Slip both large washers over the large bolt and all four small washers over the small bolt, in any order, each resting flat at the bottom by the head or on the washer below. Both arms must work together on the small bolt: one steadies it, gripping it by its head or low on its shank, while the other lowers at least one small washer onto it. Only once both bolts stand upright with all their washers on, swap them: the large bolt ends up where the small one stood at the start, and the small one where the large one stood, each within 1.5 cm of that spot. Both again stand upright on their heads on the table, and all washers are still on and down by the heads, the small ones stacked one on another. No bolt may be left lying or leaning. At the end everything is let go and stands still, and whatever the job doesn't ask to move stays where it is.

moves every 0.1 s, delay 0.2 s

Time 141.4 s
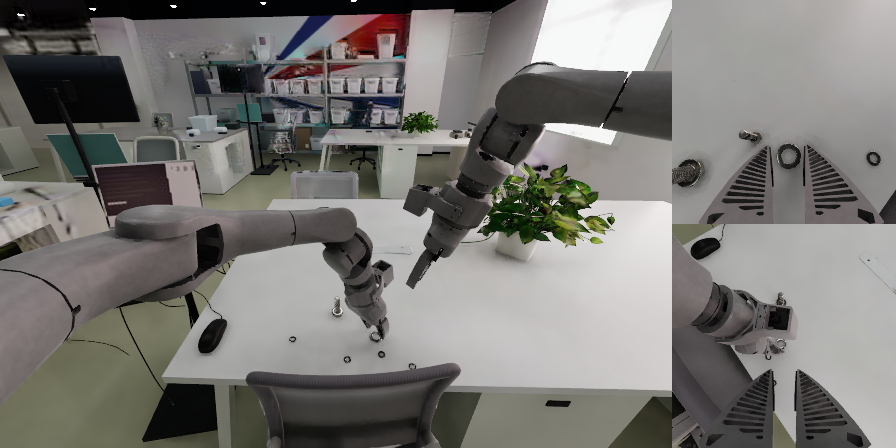C526 R544597374476596518562501578028e610518305 L528651386524594523569500428042e447532323 E500527

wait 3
L500503500
L500505499
L500506499
L500505499
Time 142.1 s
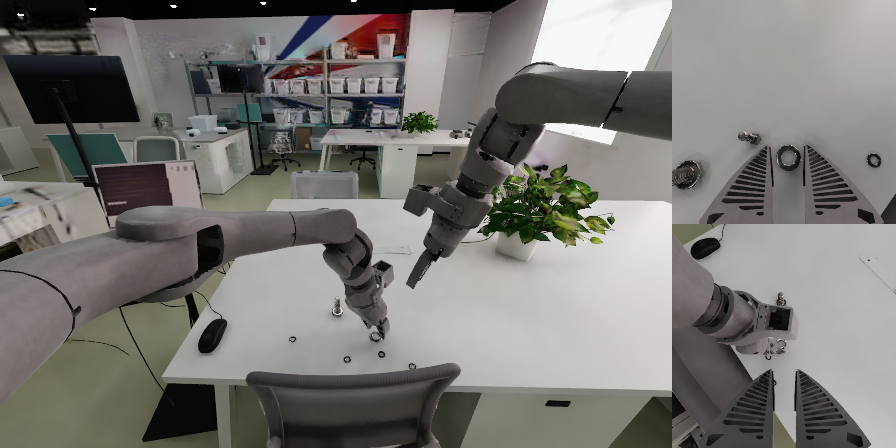C526 R544597374476596518562501578028e610518305 L529652386524594524570500428042e447532323 E500527

L500504500
L500503500
L501502500
L501502500
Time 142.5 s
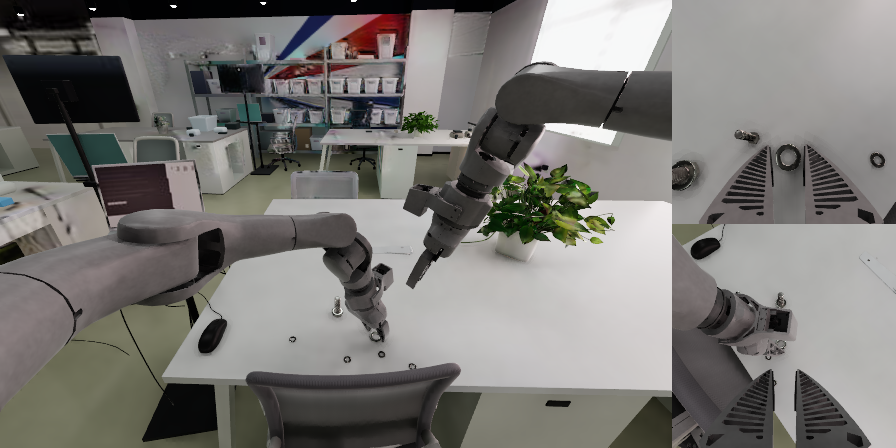C526 R544597374476596518562501578028e610518305 L529654386524594524570500428042e447533323 E500527

hold
hold
L500501500500500500495
L500501499500500500495
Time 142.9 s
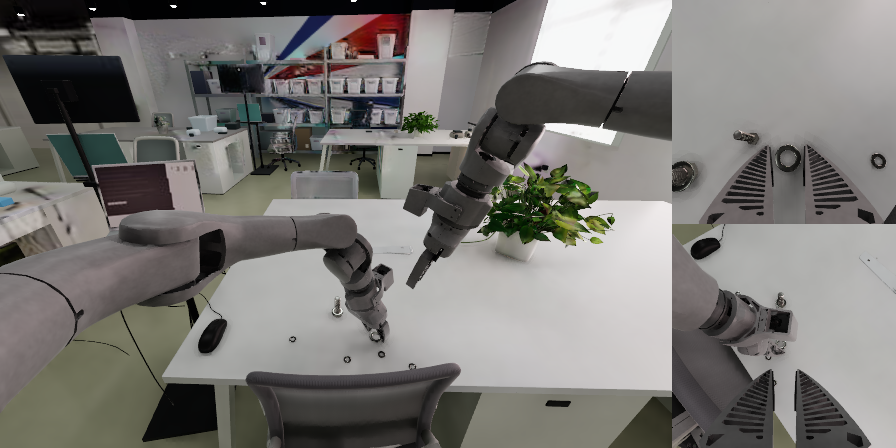C526 R544597374476596518562501578028e610518305 L529654386525594524570500428042e448533323 E500527

L500501499500500500495
L500500499500500500495
L500501499500500500495
L499501499499500500495
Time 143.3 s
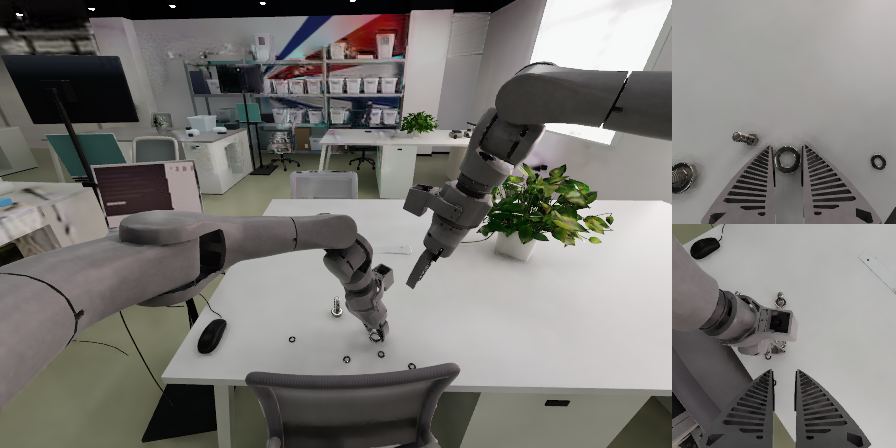C526 R544597374476596518562501578028e610518305 L529654386525594524570500428036e448533323 E500527

L499500500499499500495
L499500499500500500495
L499500499500500501495
L499500499500500500509
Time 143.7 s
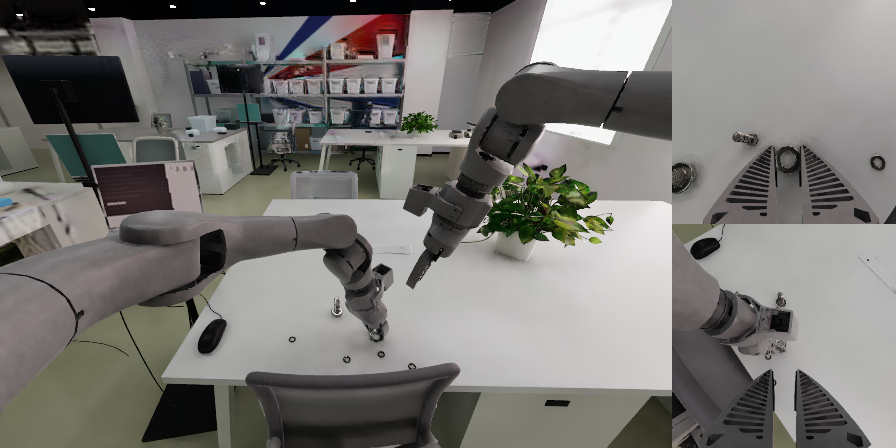C526 R544596374476596518562501578028e610518305 L529654386525594524570500428031e448533323 E500527

hold
hold
hold
hold
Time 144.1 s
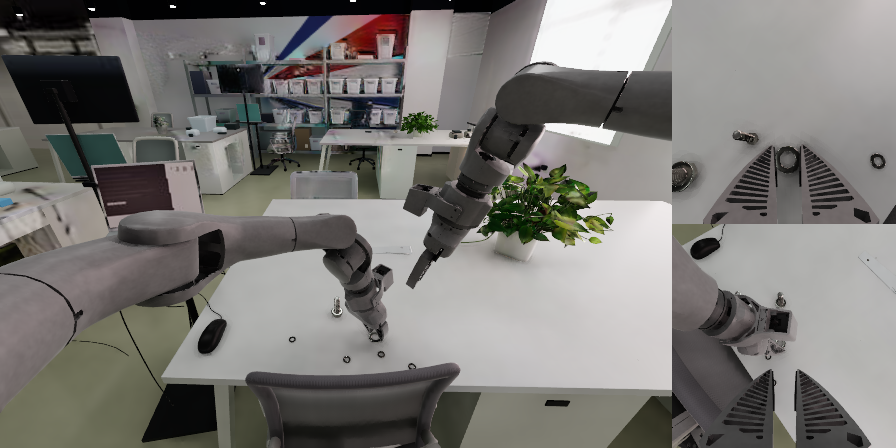C526 R544596374476596518562501578028e610518305 L529654386525594524570500428031e447533323 E500527

L500496500
L500491500
L493482503501500499500
L485475507502501499500
L469475512504501497500
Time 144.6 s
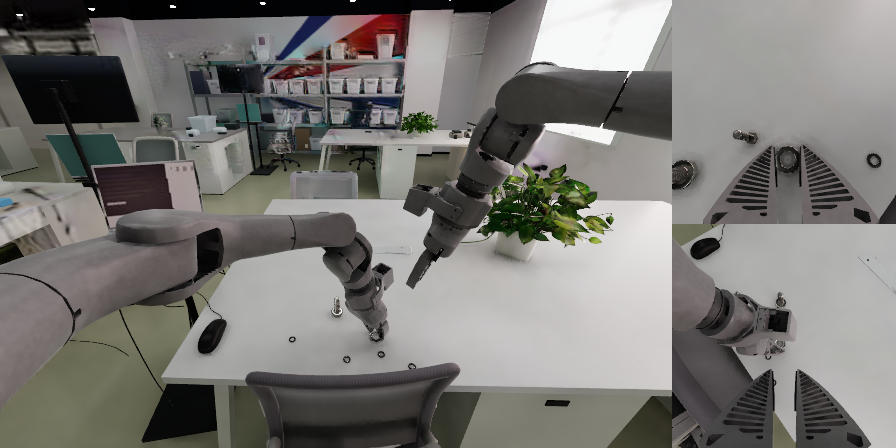C526 R544596374476596518562501578028e610518305 L529653385525594524570499429031e447533323 E500527

L459478515506501495500
L452480519507501493500
L451480519507501493500e440501479
L453481518507501494500e447502477
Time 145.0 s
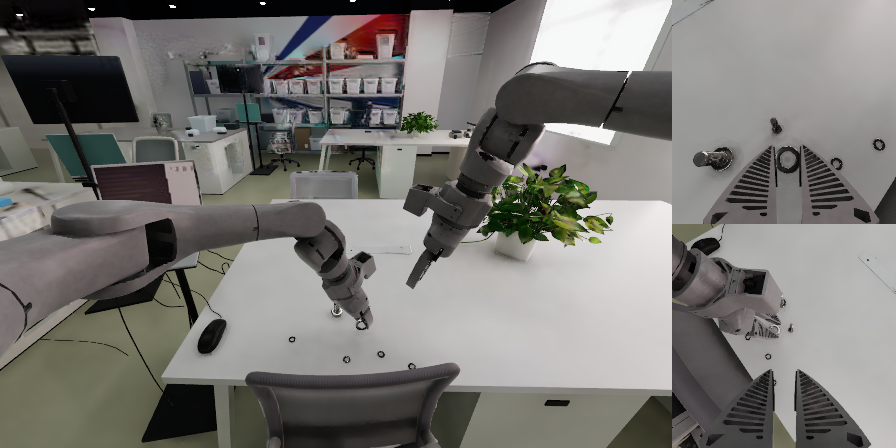C526 R544596374476596518562501578028e610518305 L519645388529592527568500427031e432529321 E500527

L455488512505501494500
L464489512504500495500
L470490513504500496500
L484494514503500497500
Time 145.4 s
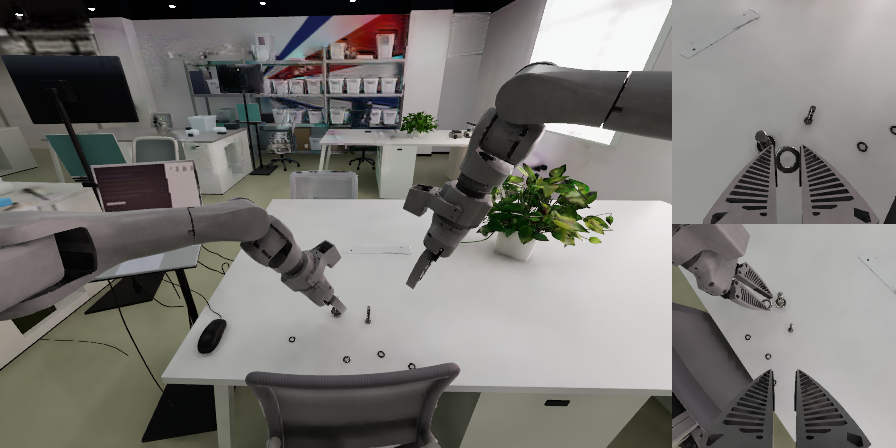C526 R544596374476596518562501578028e610518305 L502637394538586534566500425031e412529313 E500527

L494497517503500497500
L501500513
L504502507
L504501504
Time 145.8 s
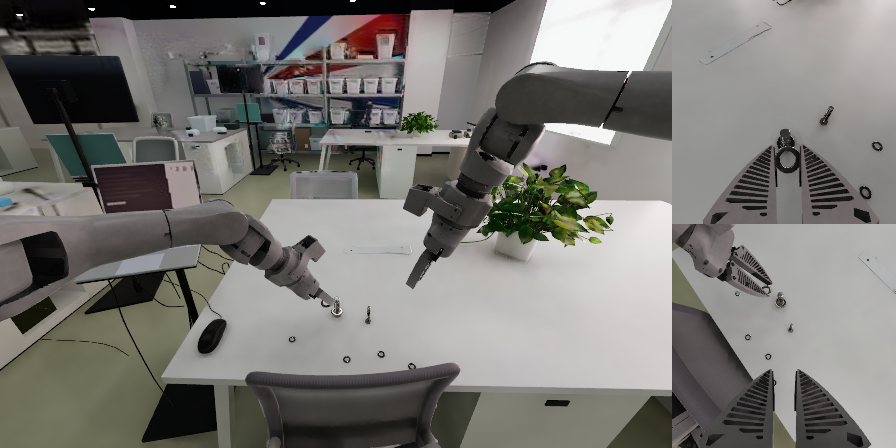C526 R544596374476596518562501578028e610518305 L495635400542582538566500425031e406528309 E500527

L503501503
L502501502
hold
hold
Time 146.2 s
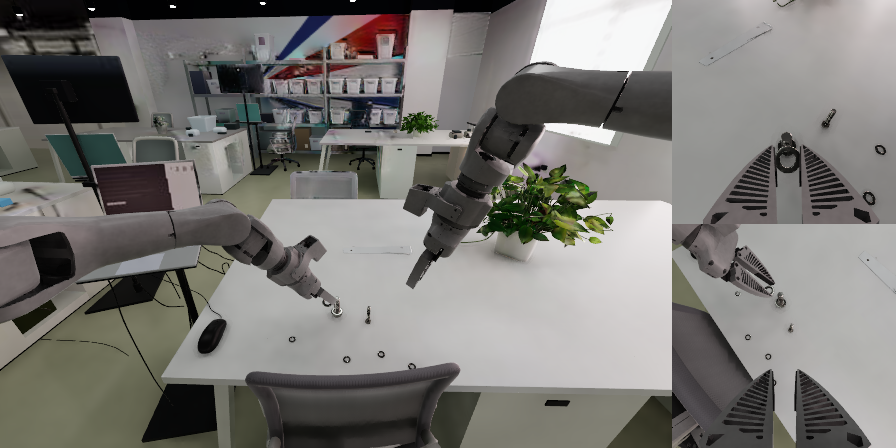C526 R544596374476596518562501578028e610518305 L496635401543582538566500425031e407529310 E500527

hold
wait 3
L502500502
L503500504
L506500507
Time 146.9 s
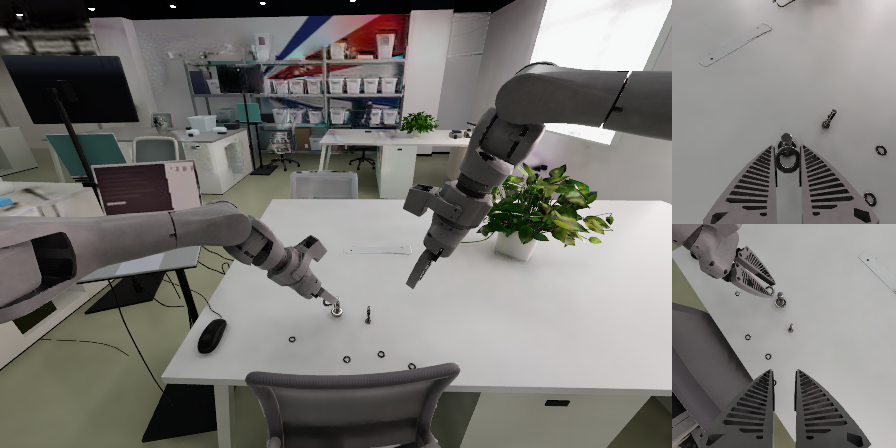C526 R544596374476596518562501578028e610518305 L496636402543582538566500425031e408529310 E500527

L508500508
L509500508
L509500508
L508500507
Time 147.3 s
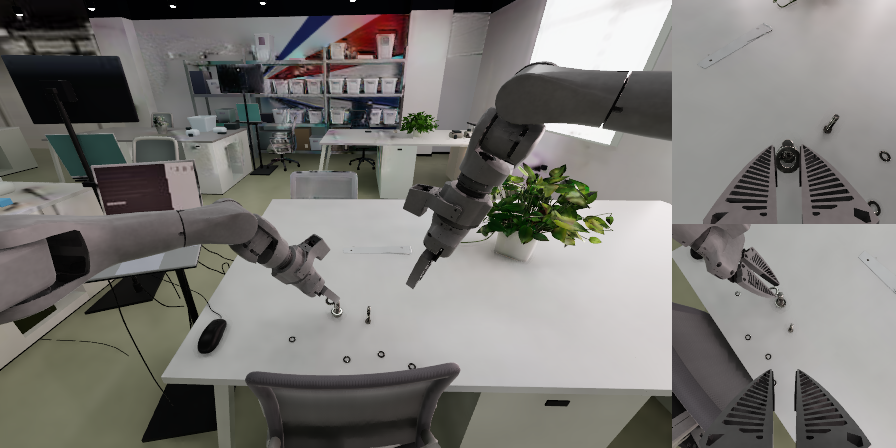C526 R544596374476596518562501578028e610518305 L498636404543582538566500425031e410529312 E500527

L507501506
L506501505
L505502504
L503502502
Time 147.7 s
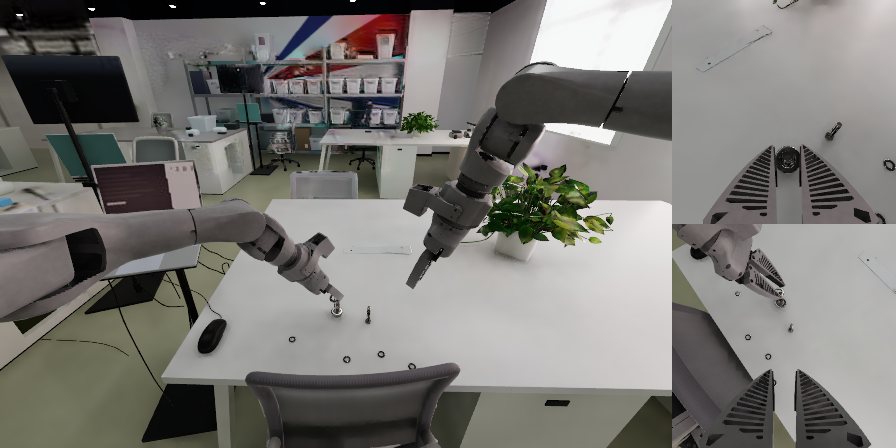C526 R544596374476596518562501578028e610518305 L500636406543582538566500425031e414530314 E500527

L502503501
L501503501499500501500
L501504501498500502500
L500505500497500503500
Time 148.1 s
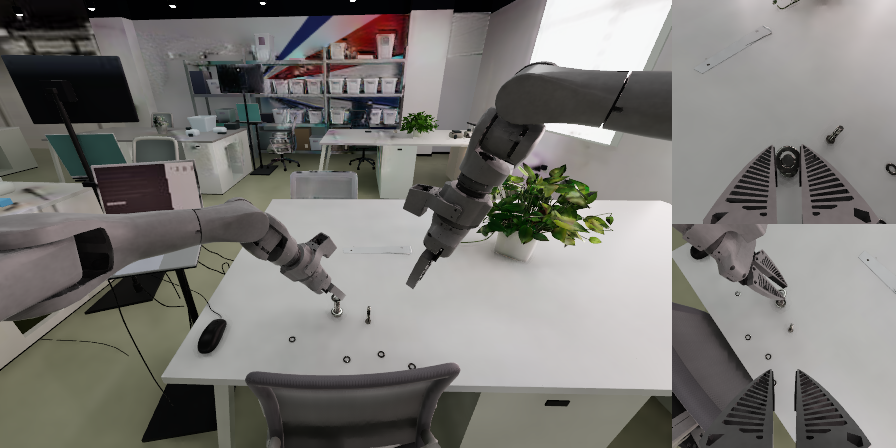C526 R544596374476596518562501578028e610518305 L502637408543582538566500425031e416530315 E500527

L499506499497500504500
L499506499498500503500
L500506499
L499508499498500502500
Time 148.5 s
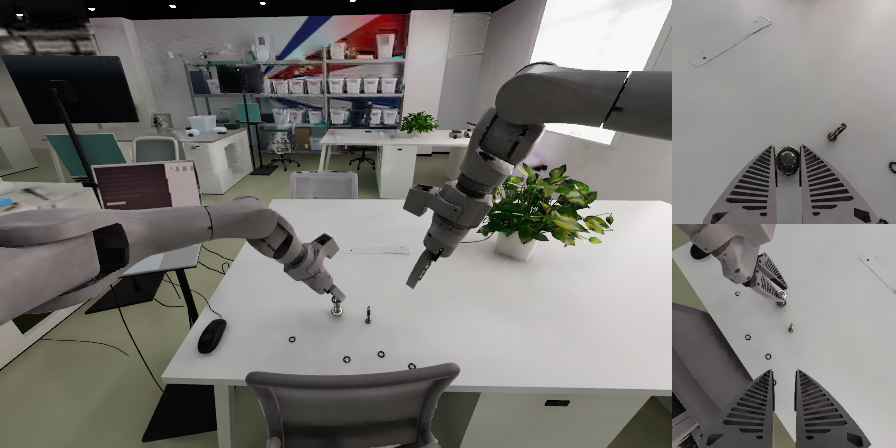C526 R544596374476596518562501578028e610518305 L502639408540585536566500425031e420530317 E500527

L499511499497500503500
L500511499498500503500
L500510500498500502500
L499511499
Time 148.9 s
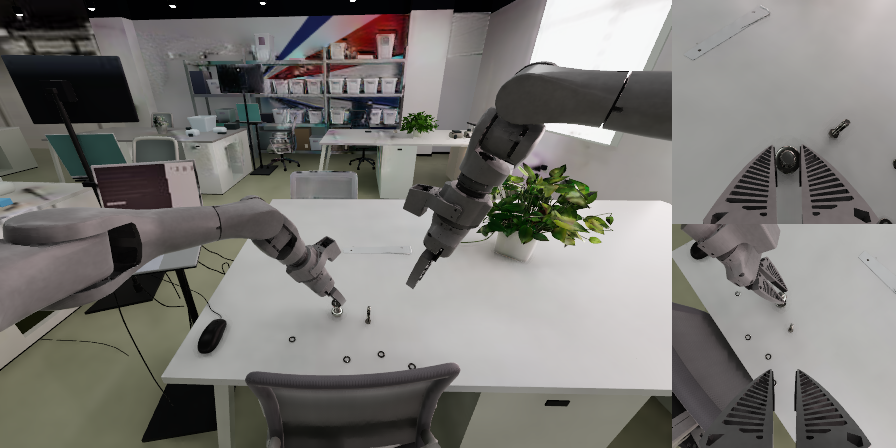C526 R544596374476596518562501578028e610518305 L502642407538586534566500425031e423530318 E500527

L499511498498500502500
L499509498
L499505499
L499504499499500501514
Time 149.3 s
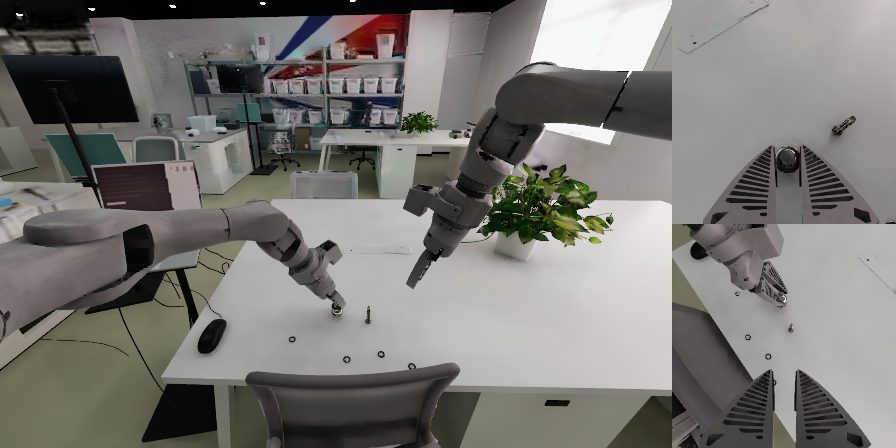C526 R544596374476596518562501578028e610518305 L502646408536588532566500425031e426531319 E500527

L499502499499500501513
L499501498499500501508
L498501499
hold
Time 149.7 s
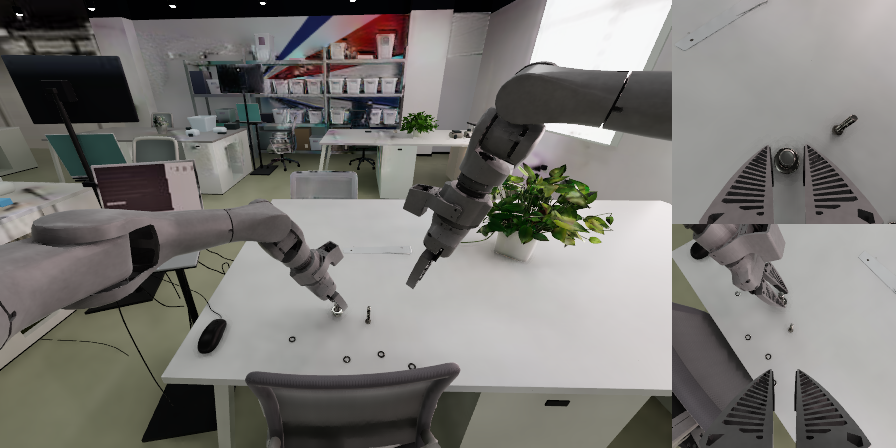C526 R544596374476596518562501578028e610518305 L502647408535588531566500425042e428531320 E500527

hold
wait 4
R501505499500498500500 L500495500
R501509498500496500500 L500490500
R501522494500493501500 L501477500
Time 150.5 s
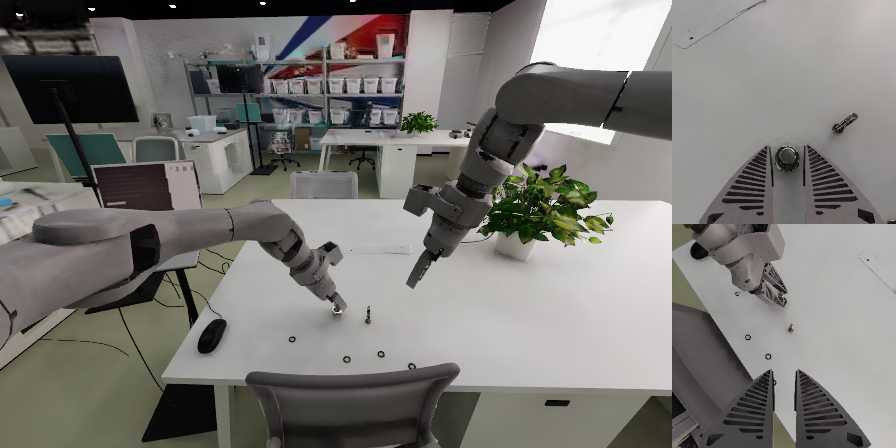C526 R544597375476596518562501579028e610518305 L502647407535589531566500425042e428531320 E500527

R501532491500491501500e511503490 L501466501
R501542486499487500500e512506489 L502464500502501498500
R500538491501484501500 L503468497503502497500
R500545486500484501500 L507483492505503494500
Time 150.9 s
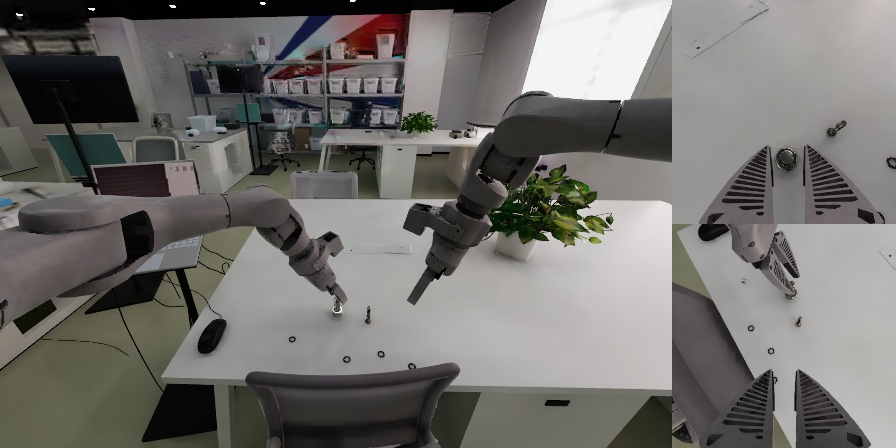C526 R545607372475596515552501585028e613521302 L502638407535588531566500425042e425527319 E500527

R501550483499484501500 L512494488508505491500
R500550483499484501500 L517506482510507487500e460529479
R500550483498484501500 L519510480511508485500e461535475
R500547485498486501494 L518517475509508484500
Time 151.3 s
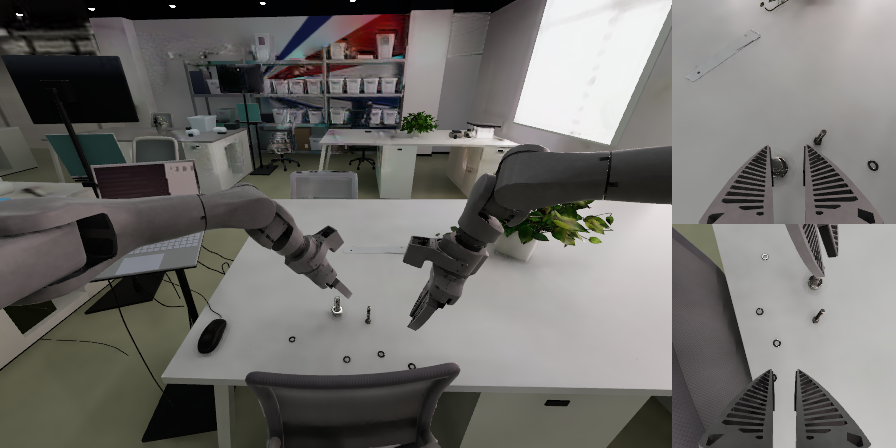C526 R545625368472596510531499595028e616526299 L507631404545581536561502421042e415528314 E500527

R501543487499488501494e500523498 L518515476508508484500
R499536490499491500500e499521499 L516520483506506487500
R500531491499495500500 L515526489505504490500
R500521495 L512528497502502495495
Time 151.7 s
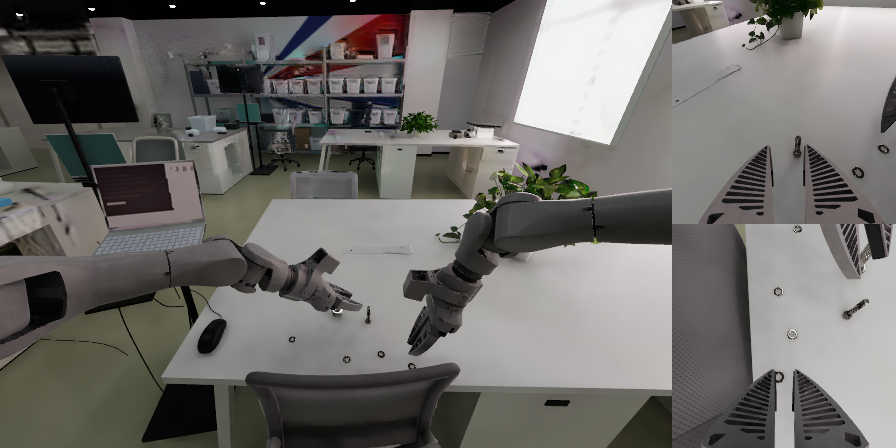C526 R546642364470595504512500599022e617533298 L514635396565565540551502414042e405540307 E500527

R499513497 L511526499500501498495
R500508498 L509516501500500499495
R501506499 L506510500
R501505499 L504504501
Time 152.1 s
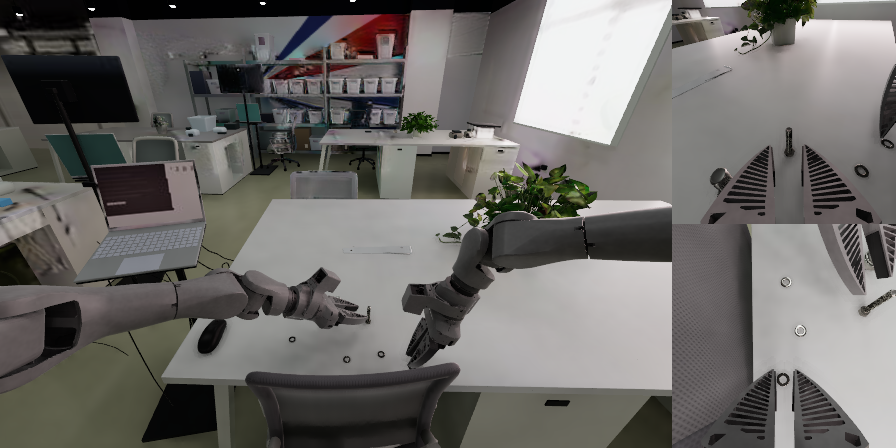C526 R545648363470595503509500600022e617537298 L518644395569560540549501413037e407548306 E500527

R501504499 L502502500
R500503499
R500502499
R501502499
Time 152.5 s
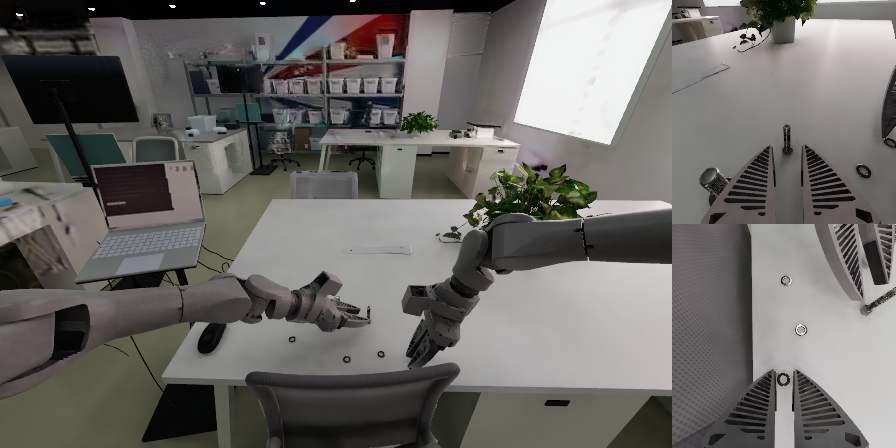C526 R545649362470595503509500600022e617538298 L519647395570560540549501413036e409550307 E500527

R501502500
hold
hold
hold
hold
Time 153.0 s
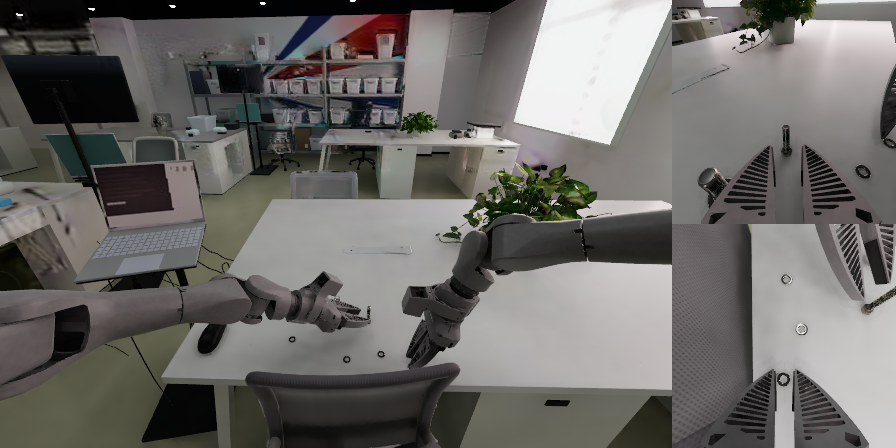C526 R546649362470595503509500600022e616538298 L519647395570559540549501413036e409550307 E500527

R499503499 L504504503
R498506499 L507507505
R499507499 L510509505
R499506500 L512509505
R499504500 L511508503
R499503500 L510507502
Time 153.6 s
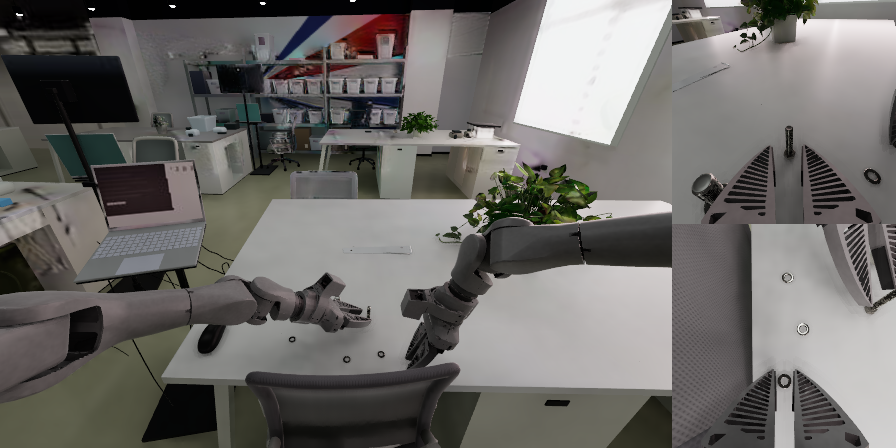C526 R545651362470595503509500600022e616539298 L521649397570559540550501413036e411552308 E500527

L507505501
R500502500 L505503501
L503502500
L503502500
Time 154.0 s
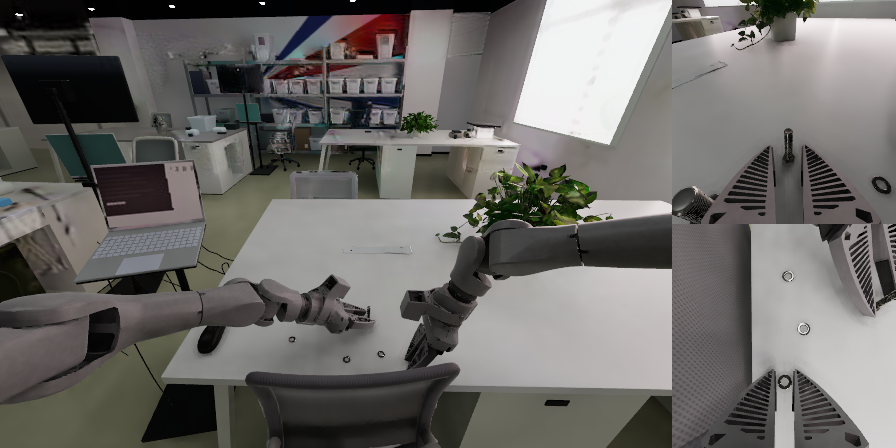C526 R545652362470595502509500600022e616539298 L524652399570559540549501413036e415554310 E500527

L502501500
L502501499
R501502500499500500495 L501500499500500500495
R501502500499500500495 L501500499500500500495
